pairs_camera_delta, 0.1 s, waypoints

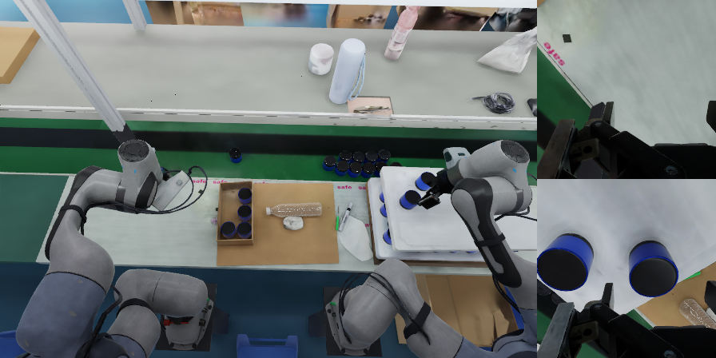R 536 53 1021, -15 35 92, -62 69 -37, 87. L -389 57 1027, -18 37 91, -52 75 -41, 88. Camera 1218, 1 -47 -88

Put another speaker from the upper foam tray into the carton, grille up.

R: position x=-5 y=-1 z=+2 rotation rx=+0.3 ry=-1.0 rz=-0.4 grip=+1 | L: position x=-1 y=+0 z=+0 rotation rx=+0.2 ry=+0.2 rz=+0.0 grip=-1
